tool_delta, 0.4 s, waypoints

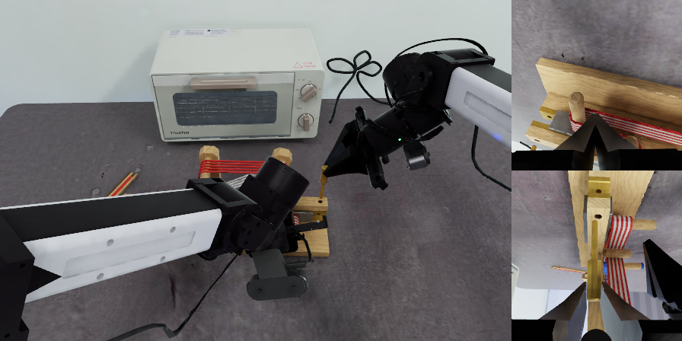R 120 447 480, -70 71 4, -3 2 -100, 11. L 39 528 403, 27 81 52, -96 29 4, 0. Camera 606, 0 69 73, 100 0 0

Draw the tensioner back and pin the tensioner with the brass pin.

R502503502499499503494 L500500508500500500500
